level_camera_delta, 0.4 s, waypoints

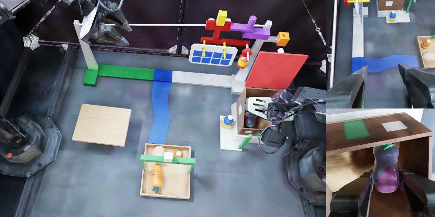R 305 764 362, -24 94 24, -96 -27 9, 29. L -84 520 469, 76 65 -7, -8 -1 -100, 41. Camera 838, 2 90 44, 100 -2 0

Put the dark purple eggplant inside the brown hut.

R503510495499500499516 L501500501500501500501
